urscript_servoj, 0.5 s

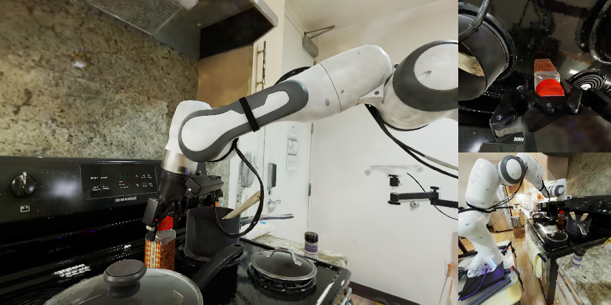R joints -5 32 11 -83 -7 128 2, 762 55 90, 21 3 -98, -11 99 0, 88. Camera 349 513 295, 45 -89 2, -89 -45 5
servoj([-0.0888, 0.5626, 0.1991, -1.4532, -0.1188, 2.2303, 0.0377])
rq_move(0)

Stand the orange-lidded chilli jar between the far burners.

servoj([-0.1001, 0.4864, 0.2096, -1.4658, -0.1026, 2.1683, 0.0253])
